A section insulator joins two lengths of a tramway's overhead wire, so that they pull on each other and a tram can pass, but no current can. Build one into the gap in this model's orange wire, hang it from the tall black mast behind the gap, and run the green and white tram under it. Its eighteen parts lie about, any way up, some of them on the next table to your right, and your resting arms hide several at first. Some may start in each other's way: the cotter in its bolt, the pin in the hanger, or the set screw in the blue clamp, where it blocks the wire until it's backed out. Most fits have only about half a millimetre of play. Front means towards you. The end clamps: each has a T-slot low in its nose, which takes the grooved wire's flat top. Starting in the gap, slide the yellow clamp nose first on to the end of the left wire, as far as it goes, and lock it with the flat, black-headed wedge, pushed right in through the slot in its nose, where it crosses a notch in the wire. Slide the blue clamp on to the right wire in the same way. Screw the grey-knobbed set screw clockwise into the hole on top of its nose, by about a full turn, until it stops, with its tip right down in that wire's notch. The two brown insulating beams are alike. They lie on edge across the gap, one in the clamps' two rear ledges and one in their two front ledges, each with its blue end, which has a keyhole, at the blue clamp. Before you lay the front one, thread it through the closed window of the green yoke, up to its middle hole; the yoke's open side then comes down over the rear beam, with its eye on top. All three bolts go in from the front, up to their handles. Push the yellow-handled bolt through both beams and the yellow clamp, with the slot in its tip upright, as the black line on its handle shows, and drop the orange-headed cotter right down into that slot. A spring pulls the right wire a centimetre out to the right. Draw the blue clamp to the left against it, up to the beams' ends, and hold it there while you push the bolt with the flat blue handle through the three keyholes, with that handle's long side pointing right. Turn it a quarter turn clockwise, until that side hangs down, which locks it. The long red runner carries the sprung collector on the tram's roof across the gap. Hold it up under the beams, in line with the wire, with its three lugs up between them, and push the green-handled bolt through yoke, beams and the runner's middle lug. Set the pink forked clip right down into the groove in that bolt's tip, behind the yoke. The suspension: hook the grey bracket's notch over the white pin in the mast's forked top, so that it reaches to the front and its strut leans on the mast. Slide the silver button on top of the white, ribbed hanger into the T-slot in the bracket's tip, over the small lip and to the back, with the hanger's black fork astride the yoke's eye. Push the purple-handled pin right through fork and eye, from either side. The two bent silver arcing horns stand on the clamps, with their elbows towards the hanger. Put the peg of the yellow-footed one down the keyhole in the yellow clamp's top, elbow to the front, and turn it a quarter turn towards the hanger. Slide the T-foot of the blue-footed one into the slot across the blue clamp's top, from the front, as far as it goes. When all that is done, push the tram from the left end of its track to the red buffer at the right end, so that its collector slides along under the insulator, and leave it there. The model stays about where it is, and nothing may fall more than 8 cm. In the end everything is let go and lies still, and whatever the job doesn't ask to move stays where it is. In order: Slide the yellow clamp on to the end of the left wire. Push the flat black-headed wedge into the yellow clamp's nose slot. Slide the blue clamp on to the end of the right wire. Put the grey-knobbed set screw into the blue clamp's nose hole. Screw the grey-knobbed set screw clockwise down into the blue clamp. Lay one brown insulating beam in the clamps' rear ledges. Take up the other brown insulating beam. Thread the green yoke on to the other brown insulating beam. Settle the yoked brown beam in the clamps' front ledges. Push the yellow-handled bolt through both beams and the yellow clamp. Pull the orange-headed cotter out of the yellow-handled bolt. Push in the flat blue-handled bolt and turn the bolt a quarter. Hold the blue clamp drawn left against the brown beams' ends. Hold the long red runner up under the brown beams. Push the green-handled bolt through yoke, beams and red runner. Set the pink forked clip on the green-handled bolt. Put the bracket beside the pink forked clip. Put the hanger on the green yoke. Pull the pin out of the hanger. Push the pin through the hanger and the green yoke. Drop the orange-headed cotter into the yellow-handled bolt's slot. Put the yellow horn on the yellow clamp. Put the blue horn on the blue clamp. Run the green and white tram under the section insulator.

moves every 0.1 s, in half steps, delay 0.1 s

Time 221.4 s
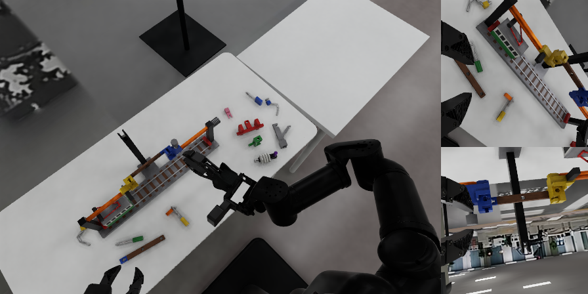C567 R466709328417512554501403524027e595673305 L429712244499575566599511488038e432636124

R560460512477502504500 L501522519484516509500
R560462512477502504500 L501518519484516507500
R560460512477502504500 L502522517484516509500
R562460511476502503500 L502526517481516510500
R555460512480502503500 L505524516483516506500
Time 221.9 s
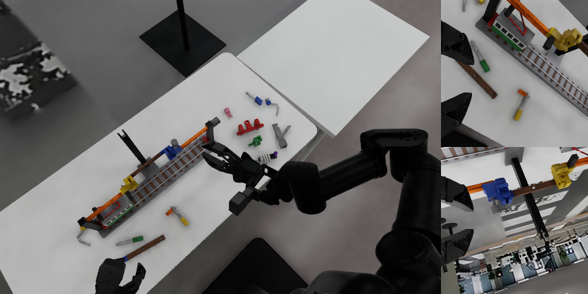C567 R482702331418523552503411545027e612659306 L429719248501585553594516471038e426644138

R555462512479502505500 L504524518482516508500
R559466509473502503500 L503530515478518511500
R548470513481502501500 L507524516484516507500
R547470510478502502500 L504526514482516508500
R556474506469502503500 L501536514475520512500
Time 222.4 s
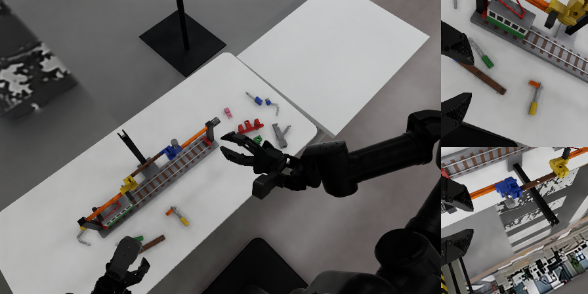C567 R495696333419531549505420560027e624640304 L430724252502592540588517457038e423648152

R560470510467504502500 L508540523473526512500
R557474508467504502500 L504540518473524512500
R552484506467504502500 L500540516472524514500
R549490506467506502500 L499540515472524514500
R540496502465506501500 L500540516472524514500
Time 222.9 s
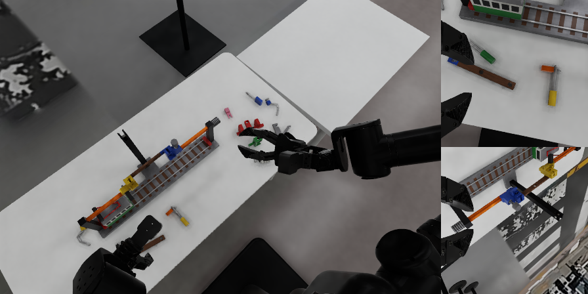C567 R509691333419545537509446584027e633615294 L432735257497599516574513434038e422645176

R535498499467504502500 L498540517473524515500
R528504495466504504500 L499540518473524515500
R523510495464504503500 L498540517472522514500
R510518490467504502500 L494540515474520513500
R501520489471504502500 L492538511482516513500
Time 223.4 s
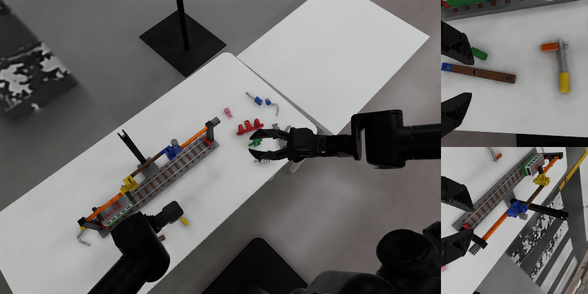C567 R517693330419553524513476596027e635608289 L433745262487599494557503418038e428641199

R498518487478502502500 L491528504486510508500
R496516491484502500500 L494524503491508504500
R491516491486502501500 L494520503495506504500
R490514490487502502500 L497518501496504503500
R492512493490500501500 L501520498495502502500
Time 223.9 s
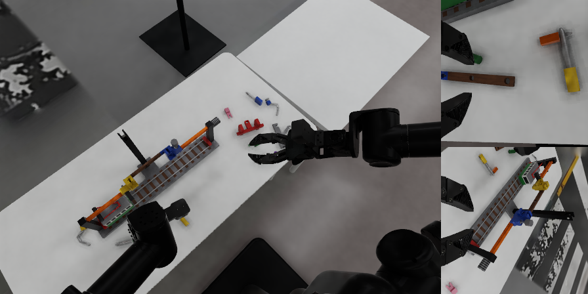C567 R516697328419556517515493599027e635611291 L432751264481597487550499413038e434642209

R494508494493500501500 L498514499
R493508496495500502500 L500514500
R491508495495500502500 L499514497e500518496
R492510493493500501500 L499516497e499522493
R494506494 L503512495
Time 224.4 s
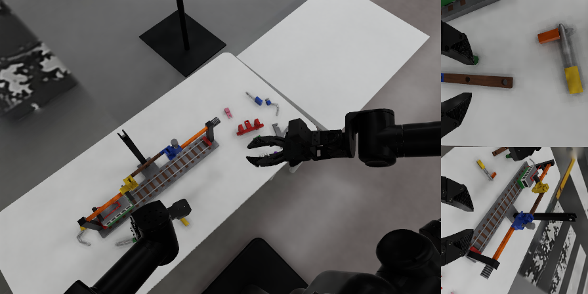C567 R515700326419557513516499599027e634613292 L432754264479597486549497413038e435644210

R496500500 L501504498
R497498501
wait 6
L501508498
L499516497
L498526495
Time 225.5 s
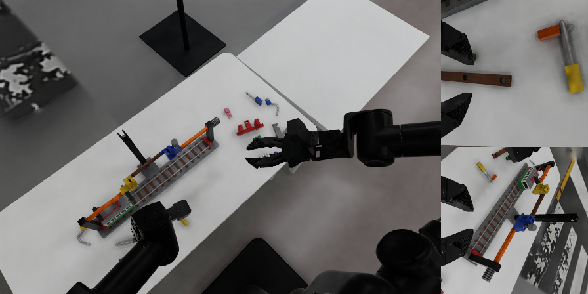C567 R515701325419557513516501599027e634614293 L432756263480597485550497413038e435647210

L496532495
L498534495
L497532496
L497526496
L496522498
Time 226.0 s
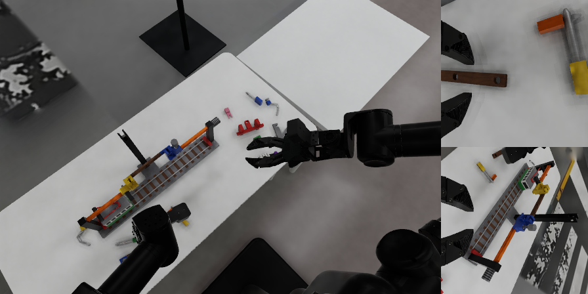C567 R514701325419557513516501599027e634614293 L431763262480597485550497414038e436651209

L498514499
L500510500e501516494
L502506501500504500462e501514494
L506504497499500497462
L503502499498500499468
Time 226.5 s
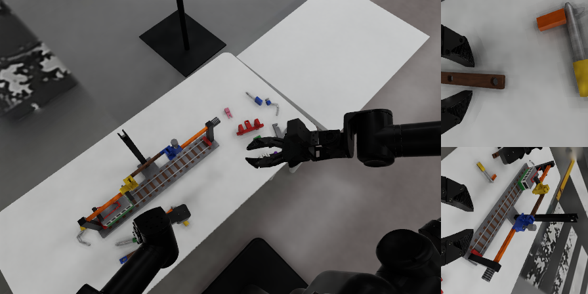C567 R514701325419557513516501599027e634614293 L430766263479597486549498413025e437654209

L505506491498500499483
L504504493498500499483
L506504494498500499483
L506500494
L506494494
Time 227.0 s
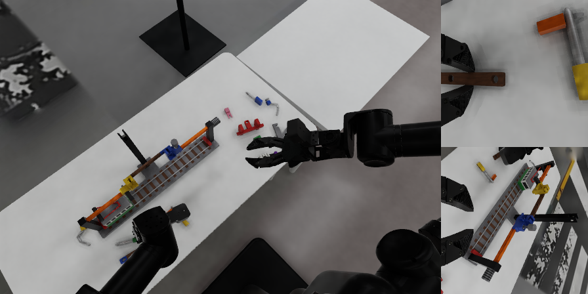C567 R514701325419557513516501599027e634614293 L430765263479597486549498413018e437653208

L506480494
L500466500
L496452507
L498448508
L499456506
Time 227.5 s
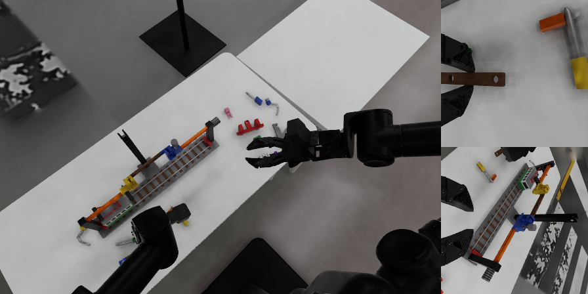C567 R514701325419557513516501599027e634614293 L431759261480597484549496413018e435650208

L500464509
L499480506
L499488506
L498494504
L498494504
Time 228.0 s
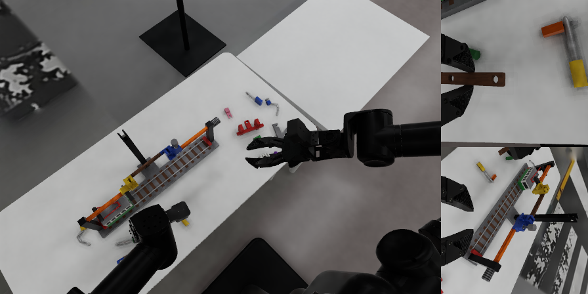C567 R514701325419557513516501599027e634614293 L431754262480597485549496413018e434646207

L497494505
L497494505
L498496504e498506495
Le498508495
L504504497
L504504497
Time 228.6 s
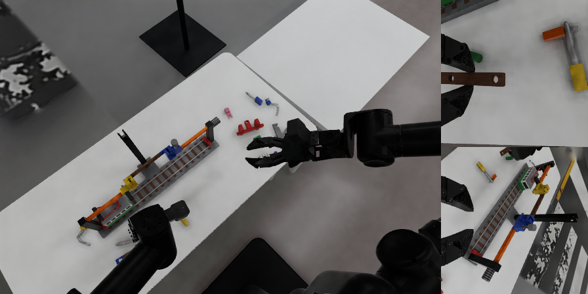C567 R514701325419557513516501599027e634614293 L431753262480597485549497413018e434647207

hold
hold
hold
hold
hold
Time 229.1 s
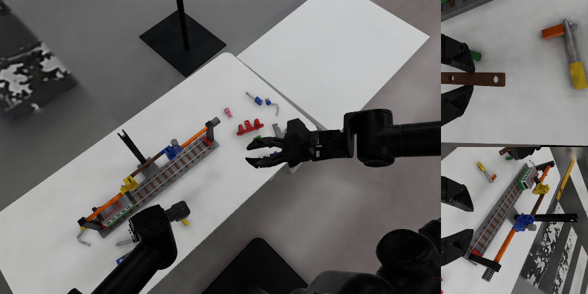C567 R514701325419557513516501599027e634614293 L431754262480597485549497413018e434647207

R495496509504500502500e499504502
R484484530512500507500e500514504
R471468557525500513500e499528511
R460452576537498520500e496540516
R451438585544496524500e491548520
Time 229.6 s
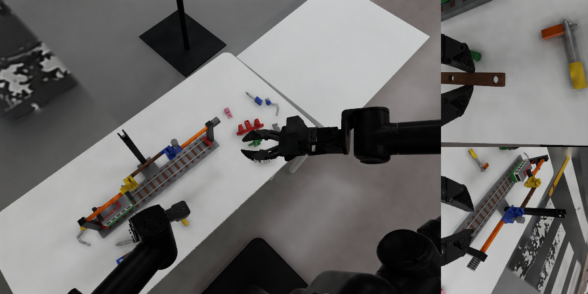C567 R510696333415549518515489598027e634618295 L431754262480597485549497413018e434647207

R443426583549496527500e485556524
R439416574553494529500e478558527
R436414554553490529500e472558530
R437416536553488529500e465554531
R439422515550486525500e460548531
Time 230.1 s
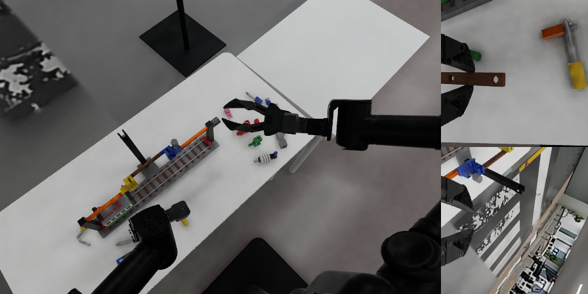C567 R494675349405515526515449585027e629632301 L431754262480597485549497413018e434647207

R445436497548484522500e459542530
R450448486542484519500e460534526
R458462481533484516500e462528523
R469474481524488511500e471518516
R482488490513494505500e484508509
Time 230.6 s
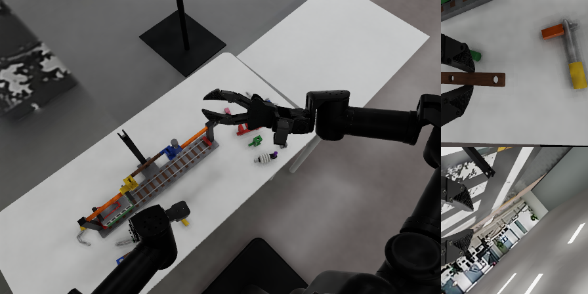C567 R481661346401491513515424563027e620641307 L431754262480597485549497413018e434647207

R495496497e494502503
hold
hold
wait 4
R496498498504498502500e496502503
R488492489510494503500e488506505
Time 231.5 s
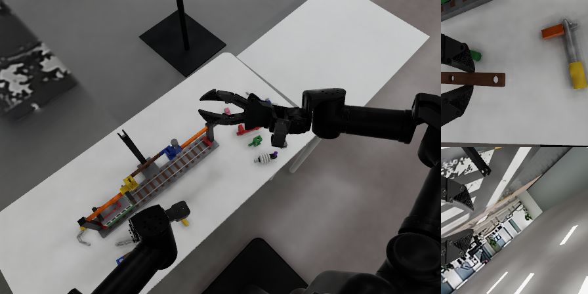C567 R480660345401488510515422560027e617642309 L431754262480597485549497413018e434647207

R478486479518490505500e478510511
R467480464525486509500e466514516
R460480453533480511500e454516521
R454488438537474511500e444516524
R453496431539472508500e438512525
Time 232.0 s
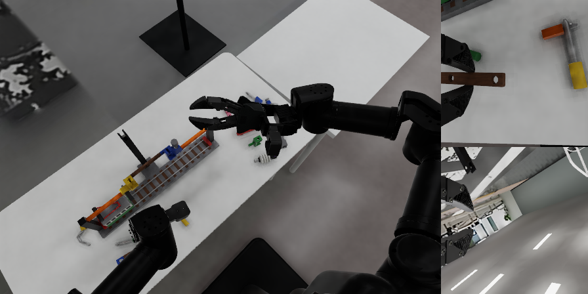C567 R473656336402481493514411544027e610645312 L431754262480597485549497413018e434647207

R456508423540470506500e435506523
R459518421543466505500e428502522
R464534423541466500500e427496521
R470540434539468496500e430492516
R479546443538470493500e433488514
